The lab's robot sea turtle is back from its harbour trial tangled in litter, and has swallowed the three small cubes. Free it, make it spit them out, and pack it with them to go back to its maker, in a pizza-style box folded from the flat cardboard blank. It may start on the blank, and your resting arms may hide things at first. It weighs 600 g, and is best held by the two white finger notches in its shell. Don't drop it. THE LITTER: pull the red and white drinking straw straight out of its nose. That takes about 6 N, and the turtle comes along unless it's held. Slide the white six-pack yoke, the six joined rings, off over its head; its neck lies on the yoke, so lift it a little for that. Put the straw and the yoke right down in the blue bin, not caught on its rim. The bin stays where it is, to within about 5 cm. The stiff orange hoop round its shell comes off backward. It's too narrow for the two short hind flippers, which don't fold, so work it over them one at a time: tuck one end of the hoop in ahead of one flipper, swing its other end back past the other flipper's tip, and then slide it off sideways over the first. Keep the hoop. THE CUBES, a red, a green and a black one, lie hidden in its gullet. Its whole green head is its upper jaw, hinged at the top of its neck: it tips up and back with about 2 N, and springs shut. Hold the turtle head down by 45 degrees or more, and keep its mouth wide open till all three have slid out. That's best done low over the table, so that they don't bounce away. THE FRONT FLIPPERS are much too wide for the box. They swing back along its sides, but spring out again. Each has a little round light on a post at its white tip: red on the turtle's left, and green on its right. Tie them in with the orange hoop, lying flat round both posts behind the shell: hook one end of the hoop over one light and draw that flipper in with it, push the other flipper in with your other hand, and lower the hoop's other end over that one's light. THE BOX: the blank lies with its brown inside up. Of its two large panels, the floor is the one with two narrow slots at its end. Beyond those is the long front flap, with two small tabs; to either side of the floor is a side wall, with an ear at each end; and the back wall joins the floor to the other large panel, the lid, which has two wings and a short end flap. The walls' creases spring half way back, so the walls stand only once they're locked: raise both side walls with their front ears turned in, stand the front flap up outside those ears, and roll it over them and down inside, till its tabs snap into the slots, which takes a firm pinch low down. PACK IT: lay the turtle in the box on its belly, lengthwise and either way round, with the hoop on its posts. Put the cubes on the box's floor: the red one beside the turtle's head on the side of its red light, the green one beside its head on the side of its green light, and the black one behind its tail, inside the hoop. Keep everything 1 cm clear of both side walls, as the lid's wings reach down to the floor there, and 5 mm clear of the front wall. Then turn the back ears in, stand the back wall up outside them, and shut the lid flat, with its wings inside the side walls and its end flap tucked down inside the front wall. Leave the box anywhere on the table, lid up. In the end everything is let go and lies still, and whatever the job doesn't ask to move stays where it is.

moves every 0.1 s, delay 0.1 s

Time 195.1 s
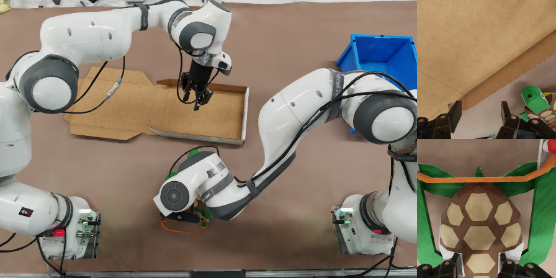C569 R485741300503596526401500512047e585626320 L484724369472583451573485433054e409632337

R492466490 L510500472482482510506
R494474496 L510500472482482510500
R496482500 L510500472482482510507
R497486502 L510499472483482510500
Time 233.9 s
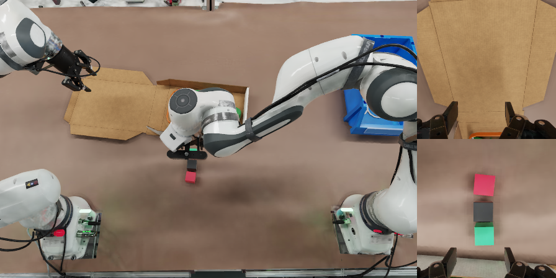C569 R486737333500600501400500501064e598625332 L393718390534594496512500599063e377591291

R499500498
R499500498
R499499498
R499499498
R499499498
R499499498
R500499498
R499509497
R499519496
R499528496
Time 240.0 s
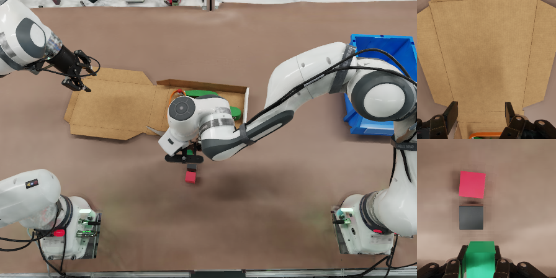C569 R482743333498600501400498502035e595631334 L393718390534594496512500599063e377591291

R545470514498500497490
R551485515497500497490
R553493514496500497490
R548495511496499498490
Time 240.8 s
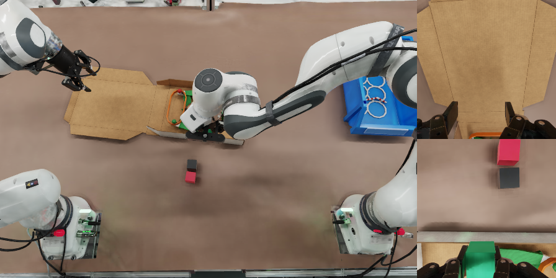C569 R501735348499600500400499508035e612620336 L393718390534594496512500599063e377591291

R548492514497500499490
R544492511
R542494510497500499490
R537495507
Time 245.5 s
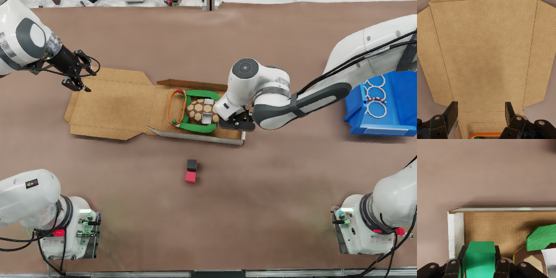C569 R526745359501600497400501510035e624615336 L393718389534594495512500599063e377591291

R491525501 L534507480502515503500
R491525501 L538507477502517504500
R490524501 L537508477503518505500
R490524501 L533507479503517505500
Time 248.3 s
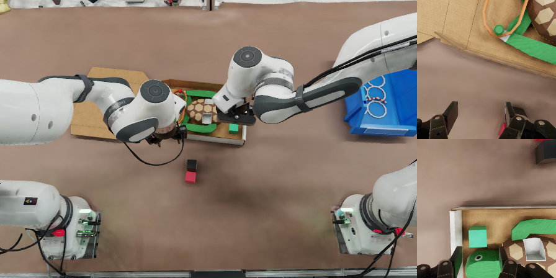C569 R525731359498600497401498510050e629609331 L467733335499600497598502519063e392592284

R545486495 L550508468500514497500
R548490495 L550509467500515497500
R545492495 L549509467500514497500
R544492496 L540507476498509497500
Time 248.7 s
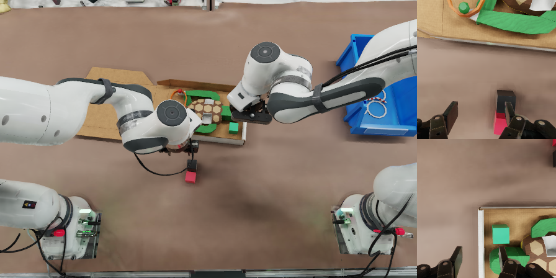C569 R537727358500600496400500510050e637603324 L477735326498600502600502501063e394593289

R542492497 L530505486497504497500
R537491498 L520503496497500497500
R524492500 L515502501497498498500
R517491501 L514501502498498498500
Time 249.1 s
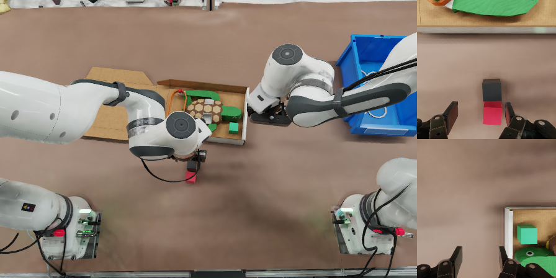C569 R552726356502600495401502510050e645599317 L482736321498600502600502494063e396594293

R511490503 L514500501498498498500
R509489504502500503500 L514500500498498498500
R507488505502499503500 L514501500498498498500
R505488506502499503500 L514501500497498498500
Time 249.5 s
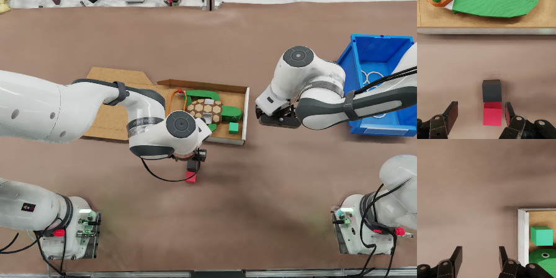C569 R559726354503600495401503511050e650598313 L482736321498600502600502494063e396595293

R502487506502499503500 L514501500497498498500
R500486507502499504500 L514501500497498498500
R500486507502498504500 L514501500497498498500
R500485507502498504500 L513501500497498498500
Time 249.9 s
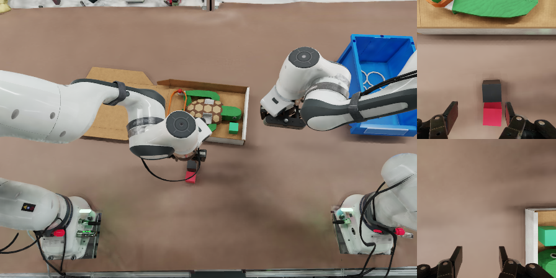C569 R562727354503600495401504512050e652597312 L482736321499600502600502494063e396595294

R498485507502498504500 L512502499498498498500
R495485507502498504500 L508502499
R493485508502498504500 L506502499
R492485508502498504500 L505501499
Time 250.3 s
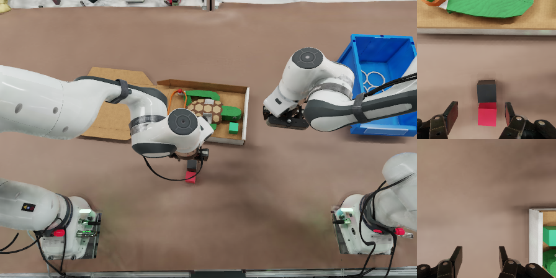C569 R564727353503600495401504511050e654597311 L484737322500600500600500494063e396595296

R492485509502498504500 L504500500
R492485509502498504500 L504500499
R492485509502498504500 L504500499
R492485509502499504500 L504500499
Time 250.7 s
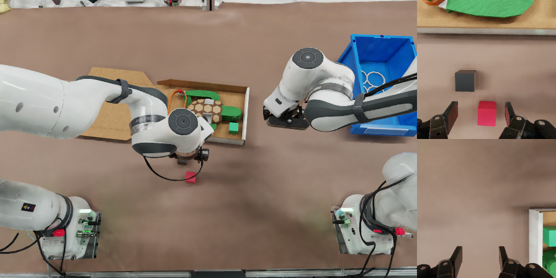C569 R564727353503600495401504511050e654597311 L484737321500600500600500494063e396595296

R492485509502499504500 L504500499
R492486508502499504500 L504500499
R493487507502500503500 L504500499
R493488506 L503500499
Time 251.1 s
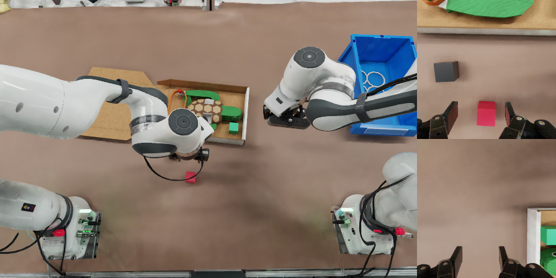C569 R564726354502600496401502510050e655598312 L485737321500600501600500495063e396596296

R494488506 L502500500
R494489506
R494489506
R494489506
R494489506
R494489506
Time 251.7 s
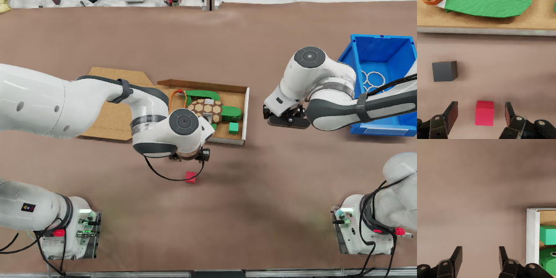C569 R564725354502600496400502510050e656598312 L485737321500600500600500495063e396596297

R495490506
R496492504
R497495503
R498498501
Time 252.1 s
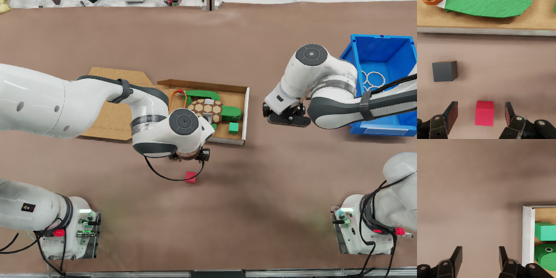C569 R563723355500600497400500510050e658599313 L485737321500600500600500495063e396596297

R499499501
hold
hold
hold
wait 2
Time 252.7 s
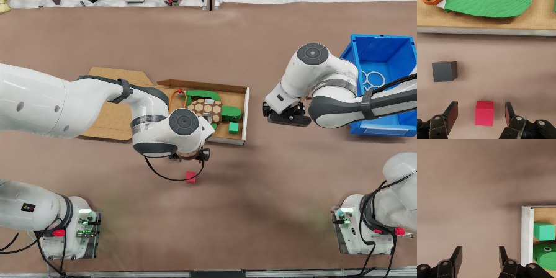C569 R562723355499600497401500510050e659599313 L485736321500600500600500495063e396596297

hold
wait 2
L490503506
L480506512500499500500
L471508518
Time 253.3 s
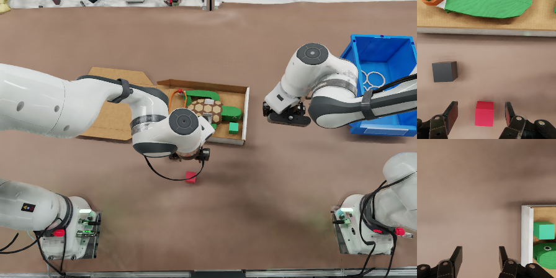C569 R562723355499600497401500510050e659599313 L485737322501600500600499496063e396596297

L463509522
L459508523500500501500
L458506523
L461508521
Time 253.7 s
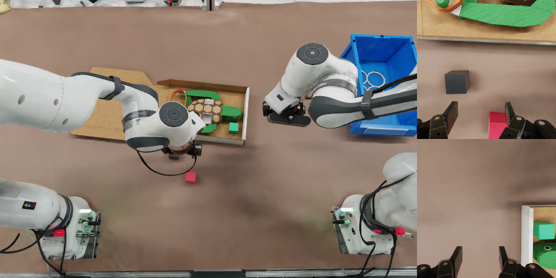C569 R562723355499600497401500510050e659599313 L477741327501600499600499497063e395596299

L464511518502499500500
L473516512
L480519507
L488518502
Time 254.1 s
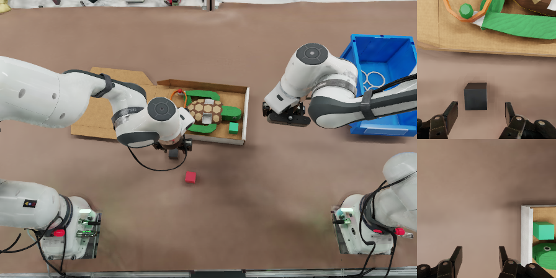C569 R562723355500600497401500510050e659599313 L469745333501600499600499498063e393596300

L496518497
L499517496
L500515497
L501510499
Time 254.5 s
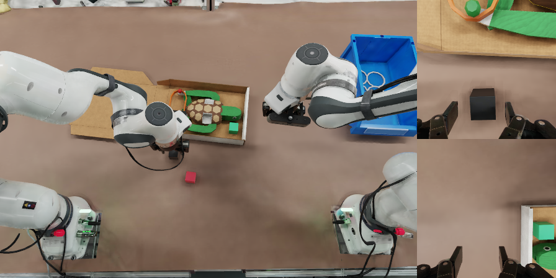C569 R562723355500600497401500510050e659599313 L467751333500600500600500497063e394598305

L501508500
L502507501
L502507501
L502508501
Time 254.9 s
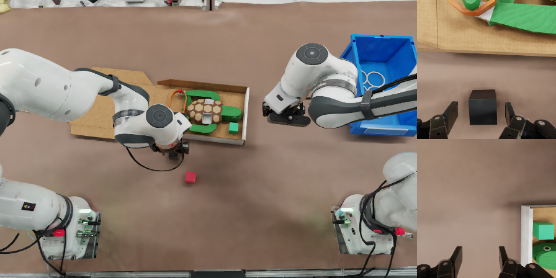C569 R562723355500600497401500510050e659599313 L467754333500600500600500497063e395600308

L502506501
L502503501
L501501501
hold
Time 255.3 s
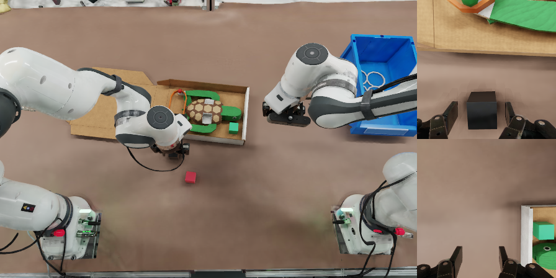C569 R562723355500600497401500510050e659599313 L467756332500600500600500497063e395601310

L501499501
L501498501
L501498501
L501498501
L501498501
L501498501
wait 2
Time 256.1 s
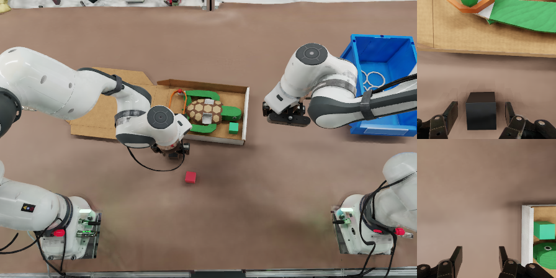C569 R562723355500600497401500510050e658599313 L467756333500600500600500498063e396601310

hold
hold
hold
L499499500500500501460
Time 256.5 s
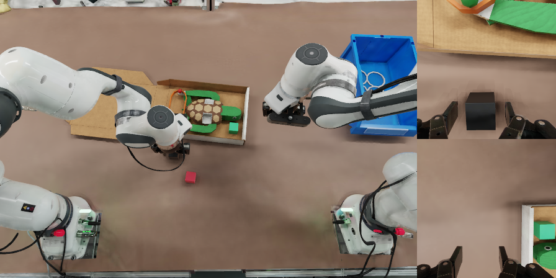C569 R562723355500600497401500510050e658599313 L467756333501600500600499498063e396601310

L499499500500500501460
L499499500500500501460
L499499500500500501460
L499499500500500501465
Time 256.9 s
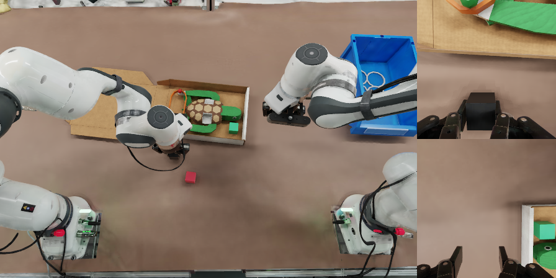C569 R562723355500600497401500510050e658599313 L467756333501600500600499498035e396601310

L499499500500500501465
L499499500500500501465
hold
hold
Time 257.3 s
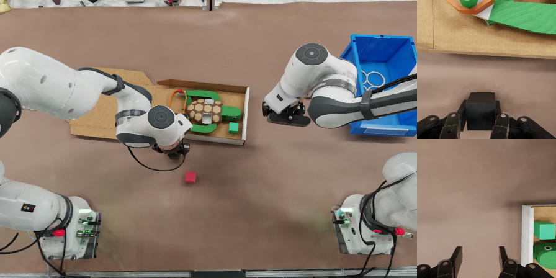C569 R562723355500600497401500510050e658599313 L467755333500600500600500498035e396601310

hold
hold
L499480500
L499460500
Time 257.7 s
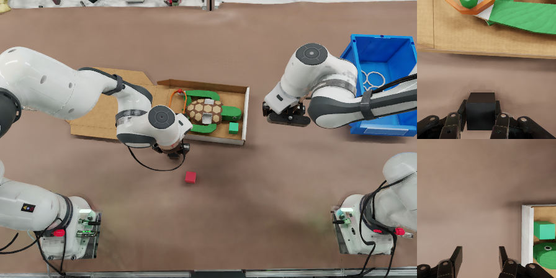C569 R562723355500600497401500510050e658599313 L468755332500600499600500499035e395600307

L497443506501498500490
L492434515503496500490
L487445526505488501490
L484459532506482502490
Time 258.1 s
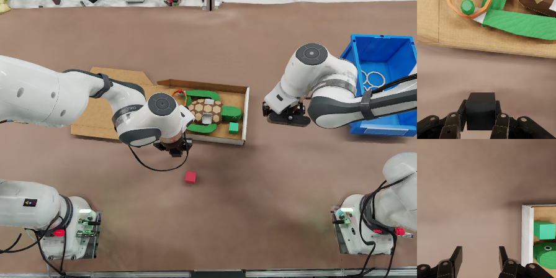C569 R562723355500600497401500510050e658599313 L471741332502600495600499505035e393595298

L486477535505478502490
L491490534502475501490
L496498534499472499490
L499502536498472499490
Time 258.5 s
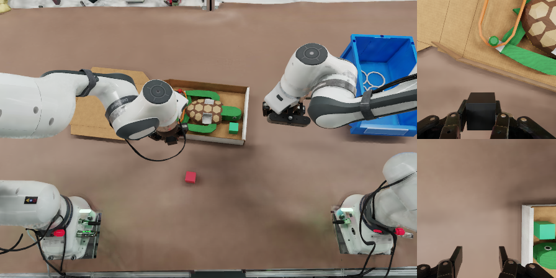C569 R562723355500600497401500510050e658599313 L467733341499600502596500526035e392592287

L501504537498473499490
L502506537498473498490
L503507537498473498490
L503508537498473498490
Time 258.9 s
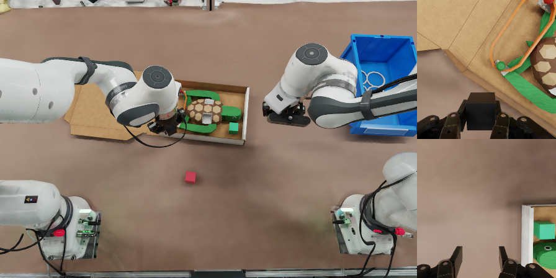C569 R562723355500600497401500510050e658599313 L466732351499600502585499553035e391593293

L502507537498473499490
L503507536498473499490
L503507536499473499490
L503507536499473500490
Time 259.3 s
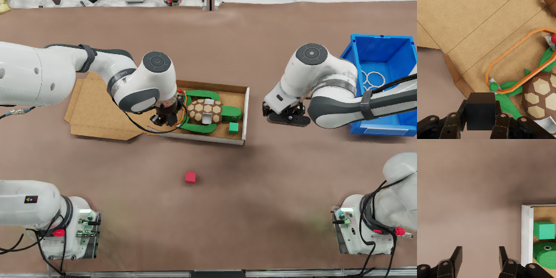C569 R562723355500600497401500510050e658599313 L466732360500600501566499575035e390596301

L503508536499473500490
L503508536499473500490
L503509536499473500490
L502509536499474500490
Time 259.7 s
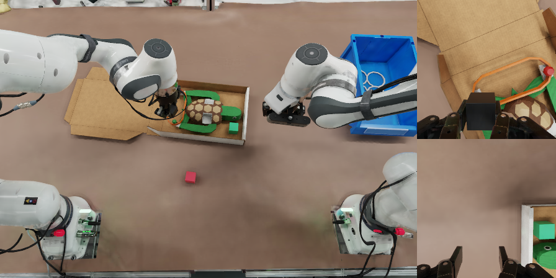C569 R562723355500600497401500510050e658599313 L466732370500600501541499591035e390598307

L502509527499482500490
L502514524499485500490
L501517521500487500490
L500519519500488501490
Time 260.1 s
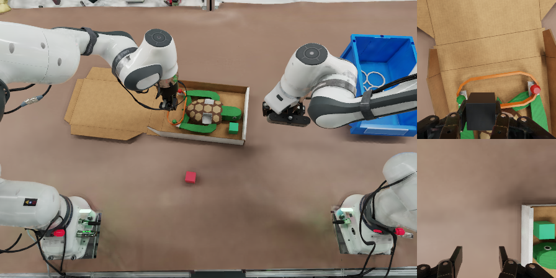C569 R562723355500600497401500510050e658599313 L466733377501600500519500598035e390601313

L500518517500491501490
L501517513500494500490
L501517511500497500490
L500517509
